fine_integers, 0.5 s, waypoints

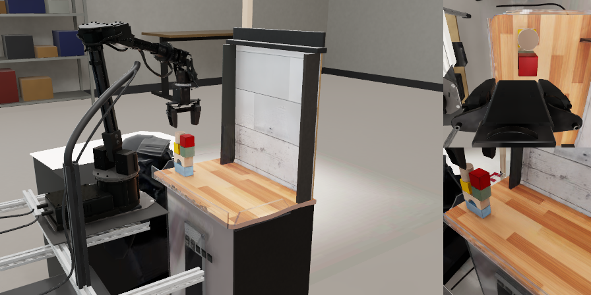R 233 100 162, 0 0 -100, 100 -3 0, 55. Camera -335 -896 445, 54 79 -30, 82 -57 0
23274,9987,16247,-22453,-21885,4,5547

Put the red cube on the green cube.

22888,9381,16461,-22232,-22054,265,5590
